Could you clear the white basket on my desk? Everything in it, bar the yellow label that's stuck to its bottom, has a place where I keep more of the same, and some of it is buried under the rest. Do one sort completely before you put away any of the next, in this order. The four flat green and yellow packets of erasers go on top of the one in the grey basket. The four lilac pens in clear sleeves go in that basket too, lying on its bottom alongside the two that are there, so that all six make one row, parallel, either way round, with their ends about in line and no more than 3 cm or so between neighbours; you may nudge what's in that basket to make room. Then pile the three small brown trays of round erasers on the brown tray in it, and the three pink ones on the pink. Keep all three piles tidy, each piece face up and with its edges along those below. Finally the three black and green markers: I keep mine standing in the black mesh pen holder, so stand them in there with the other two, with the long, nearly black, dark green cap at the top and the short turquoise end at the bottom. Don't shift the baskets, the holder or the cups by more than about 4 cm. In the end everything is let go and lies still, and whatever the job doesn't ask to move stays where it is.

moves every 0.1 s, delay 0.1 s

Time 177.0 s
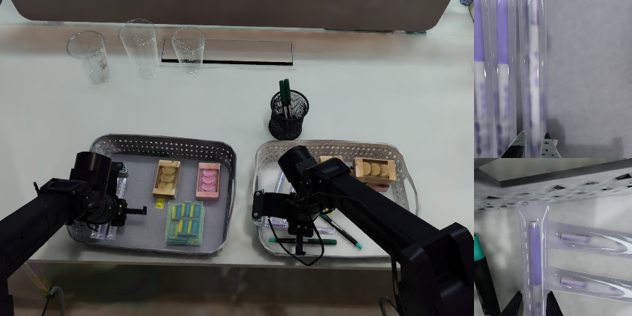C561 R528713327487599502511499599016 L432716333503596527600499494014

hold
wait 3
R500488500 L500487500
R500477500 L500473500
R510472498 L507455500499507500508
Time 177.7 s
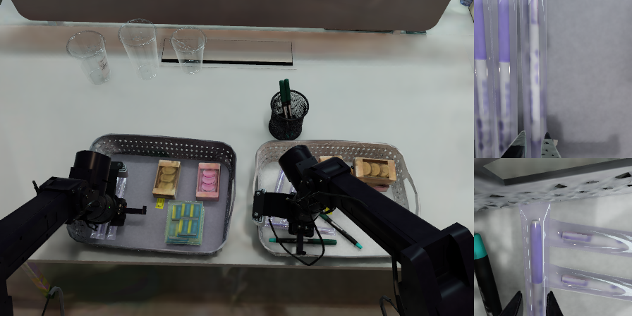C561 R528711327487599502511499599016 L432713333503596526600499494014

R520474495 L514448498497513501508
R541479490 L533458494496521501505
R556483486 L548471491495525501500
R566486484 L560486490495529501500
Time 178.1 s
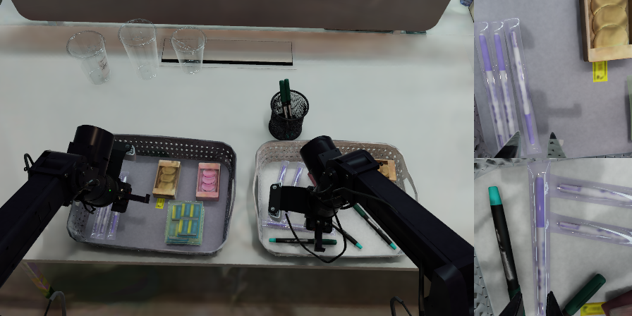C561 R539702325486599503512499599016 L440696333506597524597501476022

R567488484 L563495492495532501500
R567488484 L564501492496534500500
R566488484499497500500 L564501493497535500500
R561489484499497500500 L564500494498536499500
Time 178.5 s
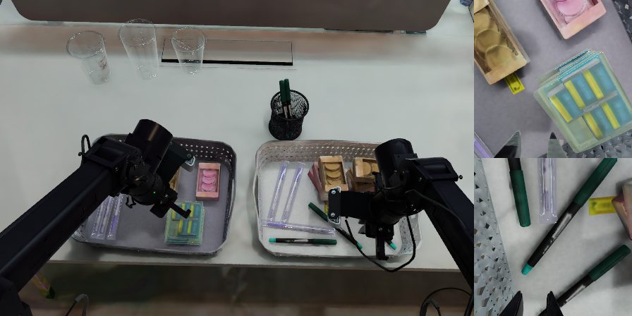C561 R566697320487599503513498599016 L464693331512598516579500438022

R557491484499497500500 L563499493498537498500
R542493487499497500500 L563499493498537497500
R529493491499497500500 L564500492499536496500
R513495495 L565500492500534496500
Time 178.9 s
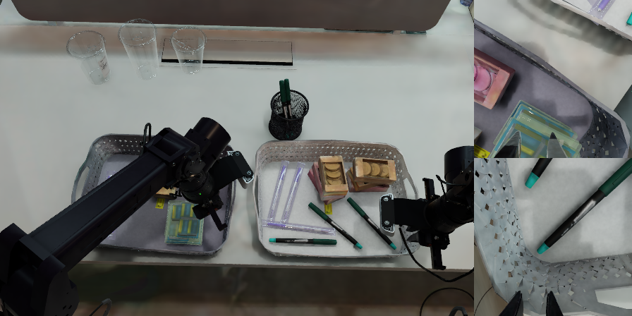C561 R586694316487599503513499599016 L489693330520598507542498409022

R504498498 L567500491500533495500
L565501492500529496500
L562502491500525496500
L546503492499517497500
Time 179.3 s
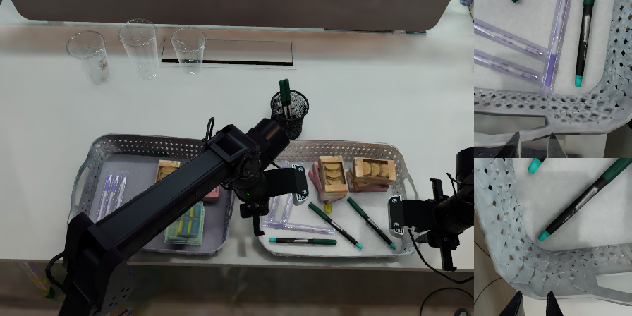C561 R588693315487599503511498599016 L515694329526597500503499400022

L533505493499511498500
L515503496498505499500
L505501497
L501498497
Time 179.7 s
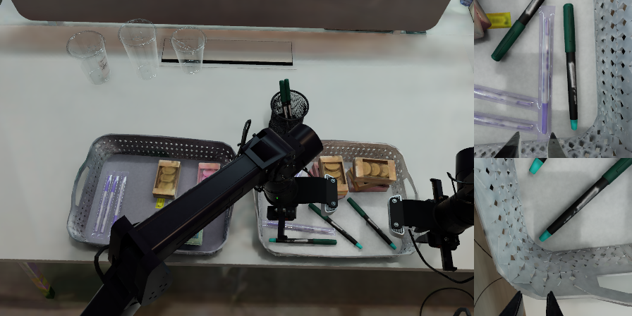C561 R588693315487599502511499599016 L526696327527596497490500400022

L501498498
L501499498
L501499498
hold
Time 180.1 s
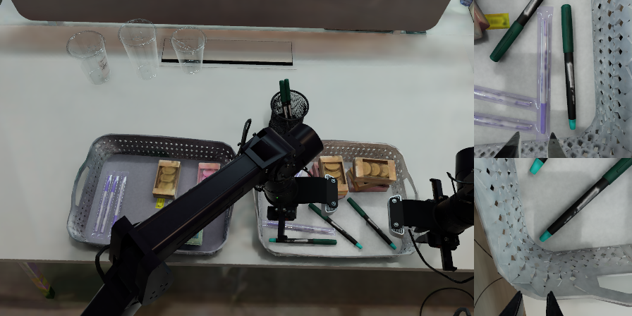C561 R588693315487599502511499599016 L526696327527596496490499401022

hold
hold
L506511499500500500496
L511523499
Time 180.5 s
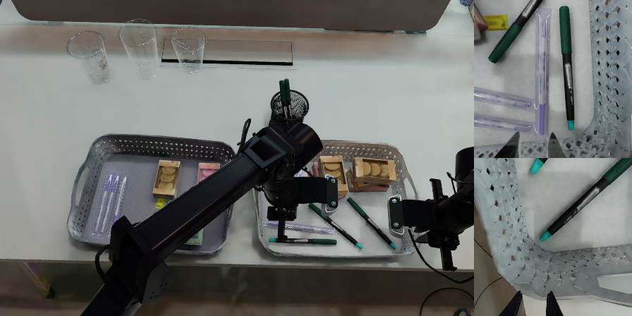C561 R588693315487599502511499599016 L526696326528596495490498401021

L517538499500500501500
L519547499
L512539500
L506528503
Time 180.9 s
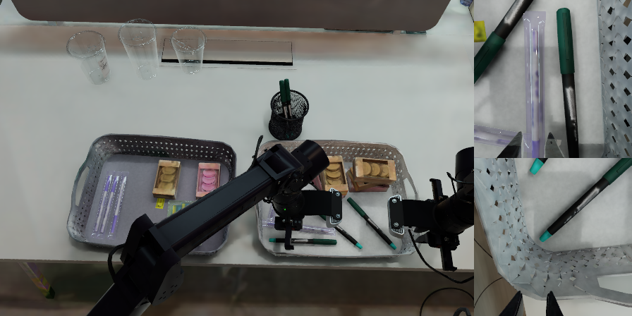C561 R588693315487599502511499599016 L531710325526596493488496401019

L503515505
L502510505
L500505504
L500503503
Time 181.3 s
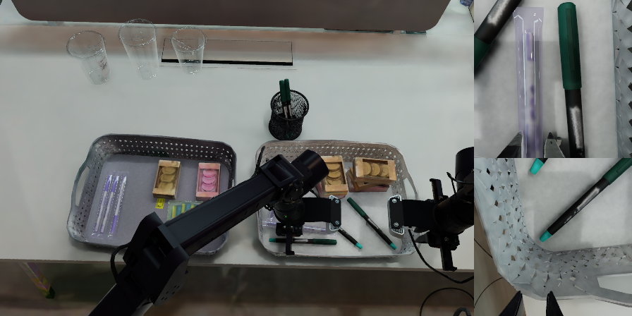C561 R588693315487599502511499599016 L532716325527596494488497401019

L500502502500499501494
L500502502500499501494
L499502502500499501490
L499502501500499501492
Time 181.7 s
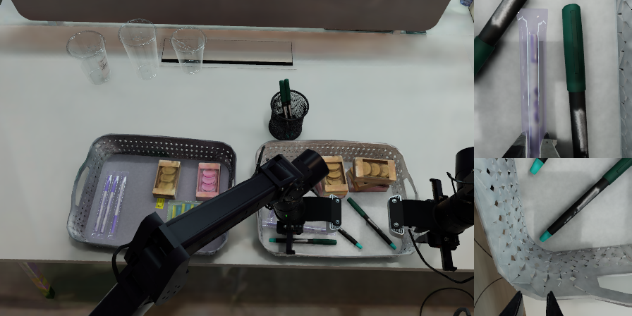C561 R588693315487599502511499599016 L533716325527596494488497401011

L499502500500499501494
L499501501500499501495
L499501500500500501495
L499488500501500501504
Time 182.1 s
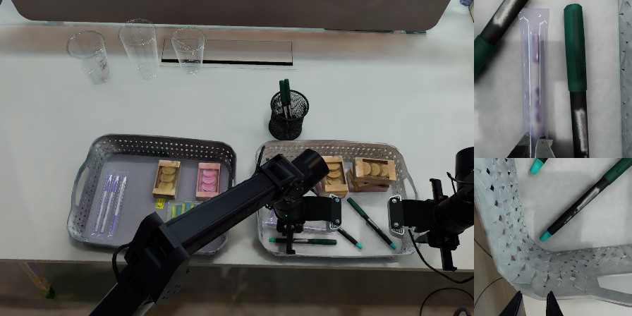C561 R588693315487599502511499599016 L533716326527596494489497401008

L499475500
L496456501502500498500
L493446500503500495500
L493449500503500495500
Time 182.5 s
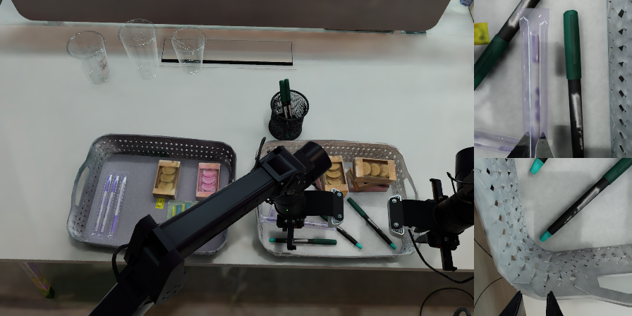C561 R588693315487599502511499599016 L531707326526596495490498401008

L495456502503501495500
L497477499
L499489498
L501492499
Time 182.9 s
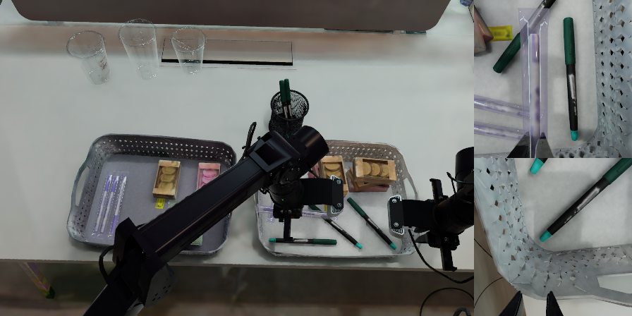C561 R588693315487599502511499599016 L529696327529596498490501400008

L502492499
L503492499
L503492500
L502493500
L501496499
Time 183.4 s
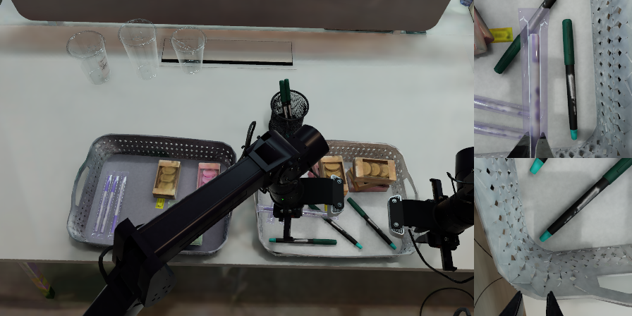C561 R588693315487599502511499599016 L529695326530595498489501401008

L501498500
hold
hold
hold
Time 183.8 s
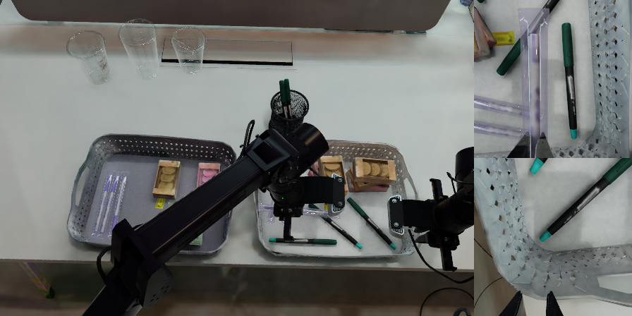C561 R588693315487599502511499599016 L530693326531595498489502401008

hold
hold
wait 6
L489497501499497501500
L478493502499494501500
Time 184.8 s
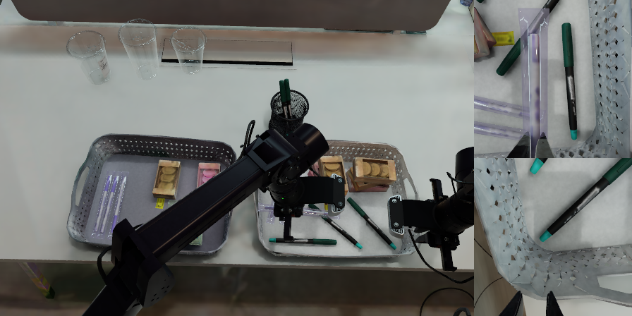C561 R588693315487599502511499599016 L529694326530595498489501401008

R490500504500497500507 L460490506499487502500
R480500509501493500507 L449488510500481502500
R465500516501486500505 L441492512500475504500
R457499522502481499500 L439496512500472505500
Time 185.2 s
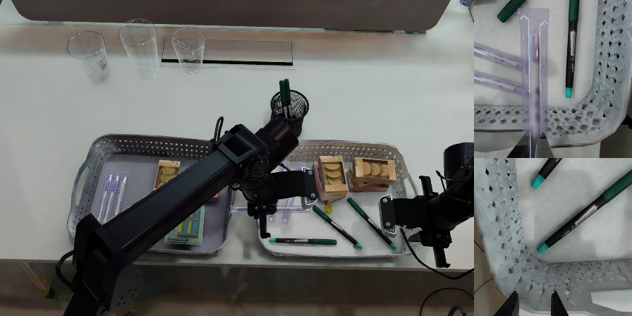C561 R583693317487599501503499600022 L513692327527596499506497400008

R451499524502475499500 L440497511500469505500
R451499524503471499500 L440497511501467505500
R452500523503467499500 L441497511502465505500
R453500522502465498500 L441497510502465505500
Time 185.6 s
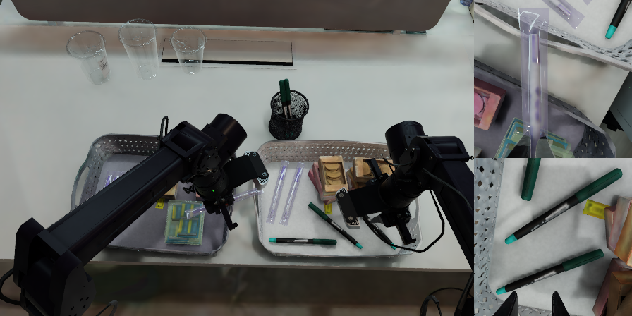C561 R564692327487599500469496595022 L490692330519598506543497410008

R453500522502465499500 L441498510503465505500
R453499521501464499500 L440498510504464504500
R453499521501465499500 L439498510505464504500
R452500521501466499500 L439498510506465503500
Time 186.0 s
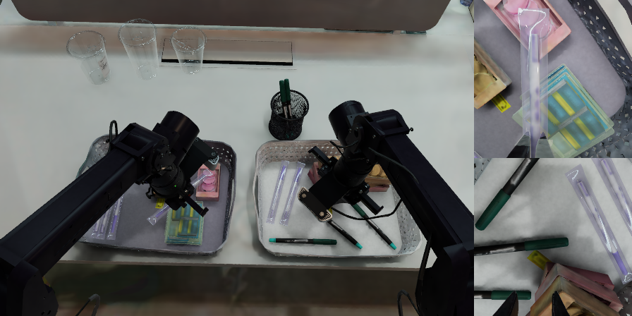C561 R544692336489599498431494572022 L468691333509599514578502437008

R454500520500471500500 L440503509506467502500
R456500519500475500500 L440508509506469502500
R467499513499483499500 L451522508506473502500
R475500507499489499500 L461533507506477502500
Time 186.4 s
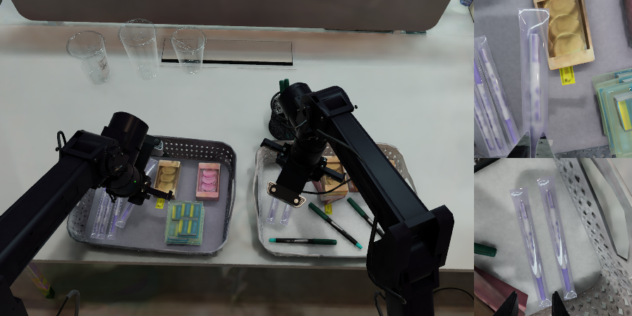C561 R526692345490599496410493543022 L445694336500598521596506473008

R490499502499495499500 L478540506506482501500
L487542507506485501500
R502499499 L494534506505491501500
L496525505503495501500
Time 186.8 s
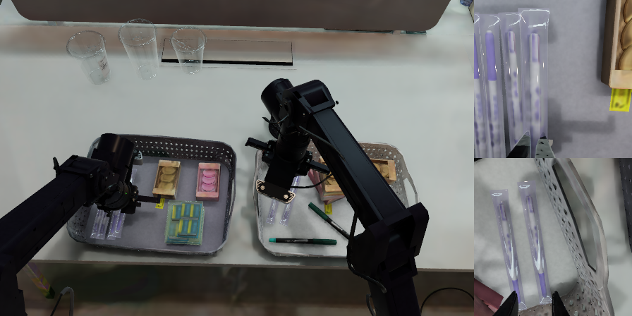C561 R521692346491599494407493536022 L438710336495597524600507493008

L497514504503497502500
L497510502502498502500
L496505501
L497502501
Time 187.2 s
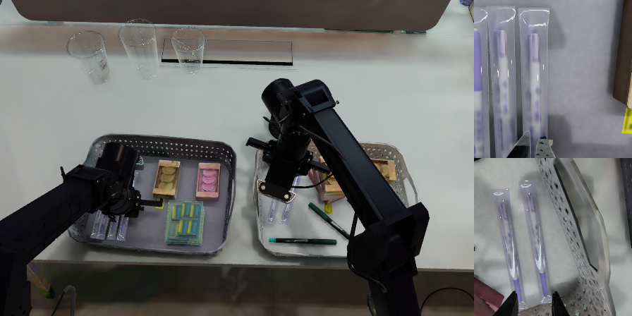C561 R521692347491599494407494536022 L438715337495596526600507496008

L497501500500499502514
L497501500500499502506
L497500500
L497500500
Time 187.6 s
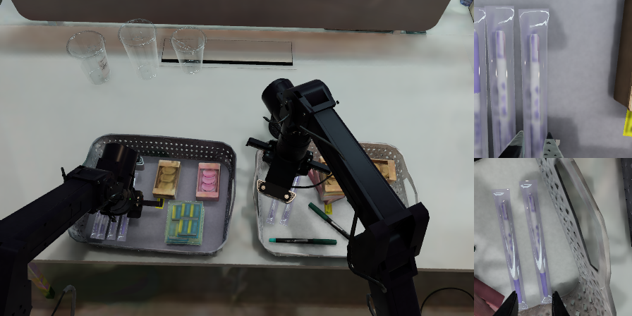C561 R522692347491599494407494536022 L437715337494596526600507496015

L497500500
hold
hold
hold
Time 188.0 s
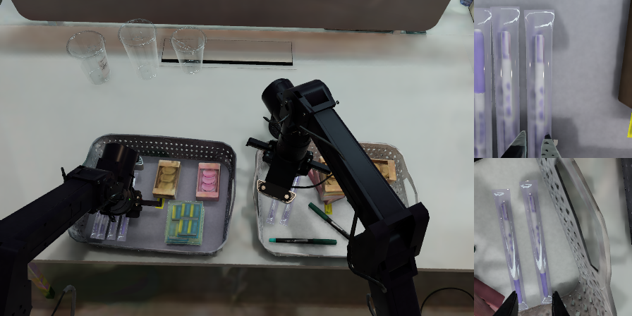C561 R522692346491599494407494536022 L437715337493596527600508496015

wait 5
R498508494500499502500
R496516489499497504500
R491525486500495509500
R488531483501493513500
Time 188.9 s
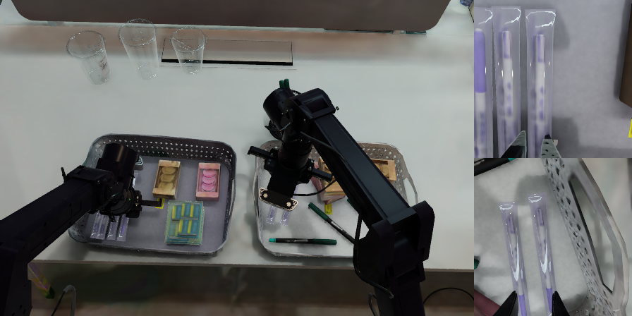C561 R522697343490599491406494534022 L437715337493596527600508496015

R488532488502493512500
R490530495503495510500
R493522501502498506500
R494515503502499504500
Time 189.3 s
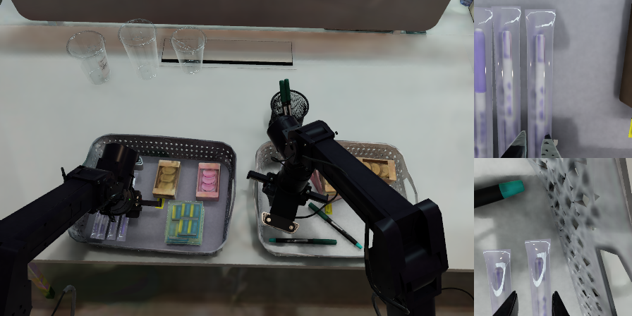C561 R520710337480598490405484528022 L437715337493596527600508496015

R495510503
R497509502
R497506501
R497504500
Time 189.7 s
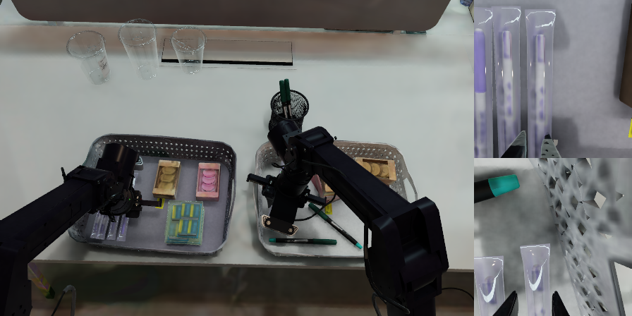C561 R520713337479597492405482527022 L437715337493596527600508496015

R497503500499500501494
R497503500499500501494
R497502500499500501488
R497501501500500502490
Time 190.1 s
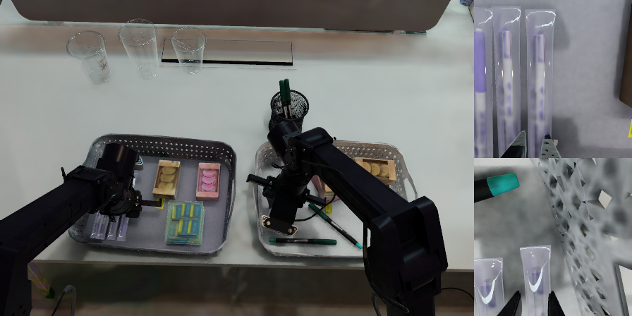C561 R520713337479597491405482527015 L437715337493596527600508496015

R498501500500500501492
R499501500500500501494
R499501500499500500495
R499501499499500500495
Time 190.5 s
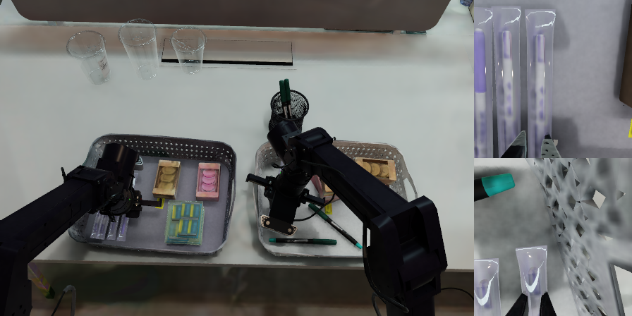C561 R519713338478597491406481527008 L437715337493596527600508496015

R500501499500500500504
R500490499
R501478499
R501462496
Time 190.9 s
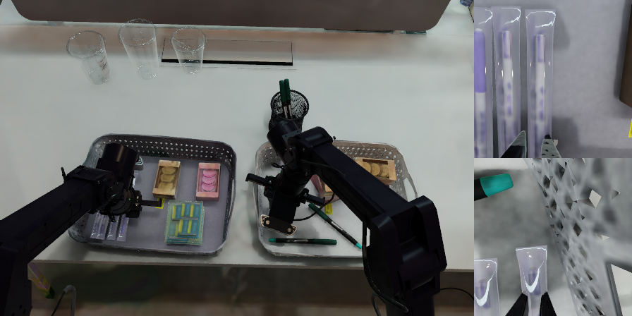C561 R519712337478597491406481527008 L437715337493596527600508496015

R500451494
R500457492
R501468490
R502483493
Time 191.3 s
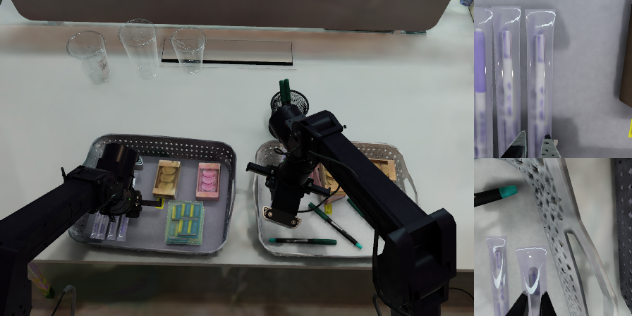C561 R519698336477597491406480526008 L437715337493596527600508496015

R501491497
R500495500
R500496500
R500495501
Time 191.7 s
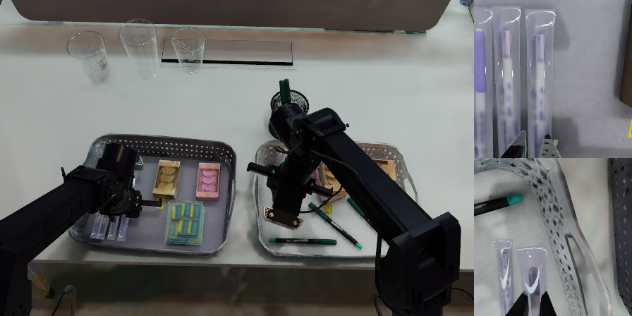C561 R519695334478597491405481526008 L437715337493596527600508496015

R500496501
R500498500
hold
hold
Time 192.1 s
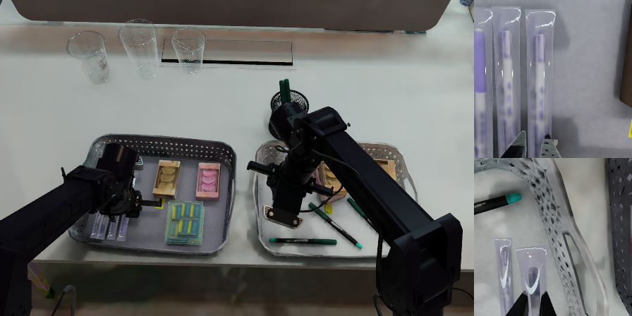C561 R519694335477597491406480527008 L437715337493596527600508496015

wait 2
R501491499499505499500
R501481498498510498500
R501468495497520497500
R502462491496528496500
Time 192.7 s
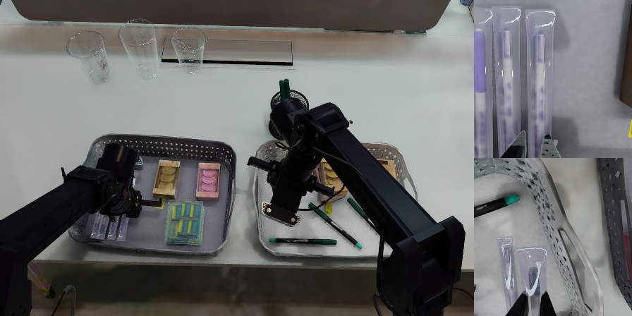C561 R519690334478597492408482535008 L437715337493596527600508496015

R502468486495530496500
R503478484495529496500
R503501486495530496500
R503518489496532496500
